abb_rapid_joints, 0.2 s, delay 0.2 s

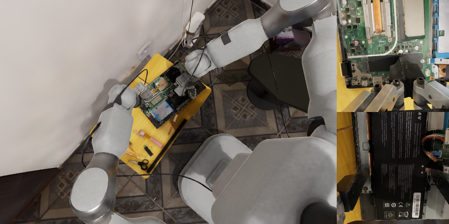R joints 28 44 -101 96 48 -34 -26, 406 -201 18, 2 11 -99, 99 -14 0, 84. L joints -18 -77 86 -62 -39 27 47, 522 -12 26, -3 -18 -98, -99 15 0, 0. Camera 287 71 965, 12 -14 -98, -76 -65 0
T_ROB_R: MoveAbsJ [27.6,43.8,-101.3,95.7,48.3,-33.6,-26.5], vmax, fine, tool0;
T_ROB_R: g_MoveTo 84.3;
T_ROB_L: MoveAbsJ [-18.3,-77.2,86.0,-62.4,-38.7,27.3,46.9], vmax, fine, tool0;
T_ROB_L: g_MoveTo 0.0;

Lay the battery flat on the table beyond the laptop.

T_ROB_R: MoveAbsJ [28.5,43.4,-101.5,96.4,48.3,-34.1,-26.9], vmax, fine, tool0;
T_ROB_R: g_MoveTo 48.1;
T_ROB_L: MoveAbsJ [-18.1,-77.4,86.2,-62.0,-38.7,27.3,46.9], vmax, fine, tool0;
